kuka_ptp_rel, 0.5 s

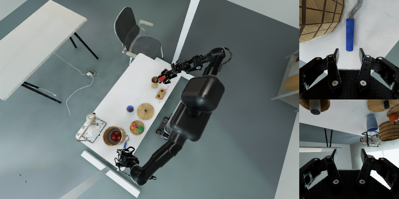R joints 59 -83 -4 119 -98 -7 8, 337 -216 280, 61 61 -51, -66 74 10, 58. L joints -45 63 7 -77 -33 17 16, 287 493 51, 25 10 -96, -90 -35 -27, 50. Camera 147 261 1297, 16 -25 -95, -85 -53 0

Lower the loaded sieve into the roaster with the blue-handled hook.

R: GRIP(57.6)
L: PTP_REL {A1 1.03, A2 -2.47, A3 0.00, A4 3.18, A5 -0.21, A6 -1.06, A7 -0.47}
L: GRIP(49.8)
